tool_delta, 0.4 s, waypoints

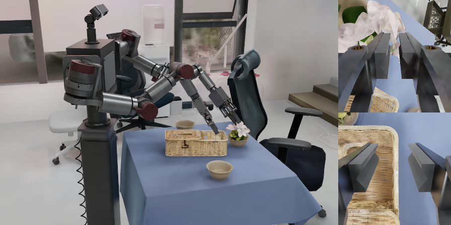R 229 711 1697, 52 85 1, 2 0 -100, 33. L 355 712 1812, 58 71 -40, 40 -67 -63, 10. Camera 857, 0 34 94, 100 0 0

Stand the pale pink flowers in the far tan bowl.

R500501514500500500501 L500499498500500500515
